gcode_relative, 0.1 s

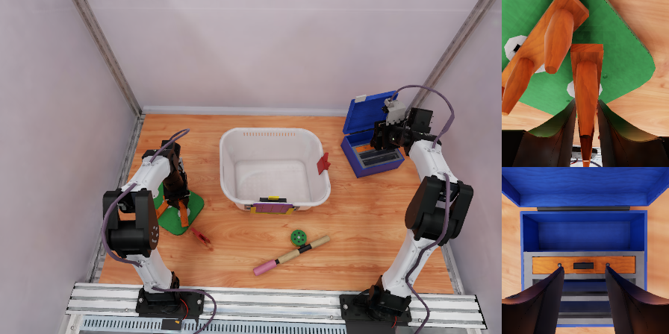R 541 -384 111, 72 21 -67, 28 -96 0, 44. L 299 309 48, 2 -1 -100, 25 -97 2, 22. Camera -89 48 970, 51 3 -86, 3 -100 -1

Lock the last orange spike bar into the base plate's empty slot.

T1 G91 G1 X-0.3 Y0.8 Z-0.3 A0.3 B0.0 C0.0 S44.3
T2 G91 G1 X0.4 Y-0.1 Z-2.9 A0.0 B0.0 C0.0 S0.0
